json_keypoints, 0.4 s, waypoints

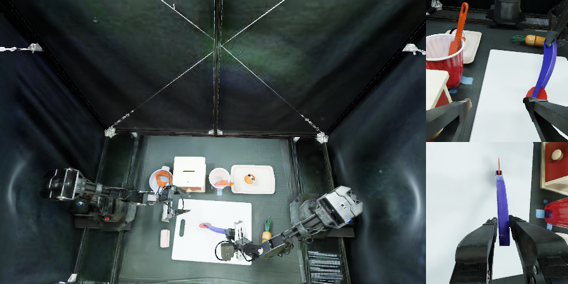R -98 -65 115, 35 59 -73, 86 10 49, 13. L 20 109 129, 3 -92 -39, -100 -6 6, 60. Camera -202 -13 1238, 43 2 -90, 3 -100 0
{"right": {"points": [-139.8, -136.3, 202.2, -112.6, -67.1, 106.5, -84.1, -63.7, 122.8]}, "left": {"points": [17.1, 219.7, 176.0, -19.4, 107.2, 131.3, 60.1, 111.7, 126.3]}}

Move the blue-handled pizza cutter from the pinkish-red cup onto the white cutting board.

{"right": {"points": [-103.1, -128.5, 147.1, -69.2, -63.3, 51.8, -51.9, -61.0, 61.6]}, "left": {"points": [17.1, 219.7, 176.1, -19.5, 107.2, 131.5, 60.0, 111.5, 126.6]}}
